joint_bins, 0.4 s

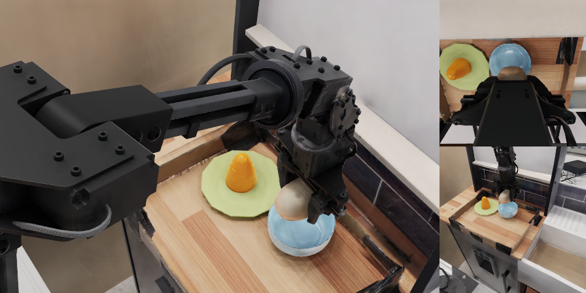R joints 10 16 13 4 60 11, 331 62 87, 2 1 -100, -6 -100 -1, 36. Camera 48 -179 604, 38 51 -77, 80 -59 0

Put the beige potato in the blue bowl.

130 143 129 127 111 127 118
